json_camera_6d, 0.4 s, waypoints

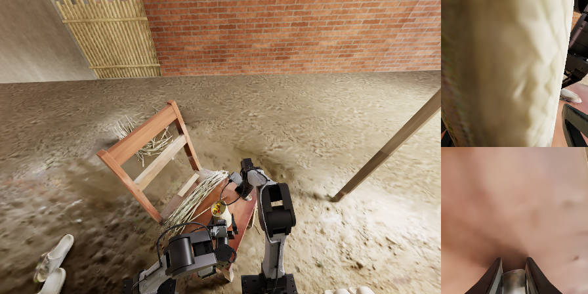R 115 248 949, -14 55 82, 65 -58 50, 22. L 10 326 812, 2 -71 70, 98 -11 -15, 89. Camera 881, -2 -68 -74
{"right": {"position": [0.115, 0.248, 0.949], "rotation": [-0.750, -0.600, 0.277, 0.647, -0.579, 0.497], "gripper": 0.022}, "left": {"position": [0.010, 0.326, 0.812], "rotation": [-0.184, -0.694, -0.696, 0.983, -0.114, -0.147], "gripper": 0.089}}

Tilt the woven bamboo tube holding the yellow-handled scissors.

{"right": {"position": [0.141, 0.265, 0.930], "rotation": [-0.759, -0.562, 0.329, 0.644, -0.573, 0.507], "gripper": 0.021}, "left": {"position": [0.008, 0.325, 0.814], "rotation": [-0.184, -0.693, -0.697, 0.983, -0.120, -0.140], "gripper": 0.080}}
